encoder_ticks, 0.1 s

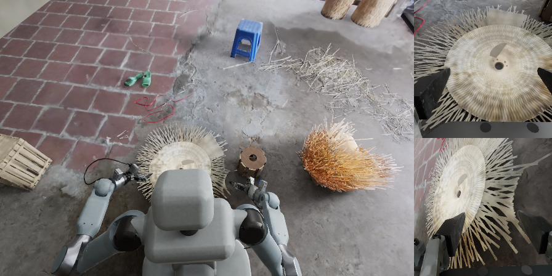R joints -96 60 43 101 56 -41 -24, 343 -257 190, 59 55 -59, 3 -75 -66, 68. L joints 90 -37 -41 -102 -30 13 41, 430 291 298, 59 -59 -56, -71 -71 0, 101. Camera -136 -48 1554, 52 -3 -85, -5 -100 1
961,2733,2537,3201,2682,1580,1771,68,3069,1627,1586,891,1703,2197,2520,101

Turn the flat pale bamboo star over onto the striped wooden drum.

993,2703,2460,3184,2821,1577,1860,59,3069,1627,1586,891,1703,2197,2520,101
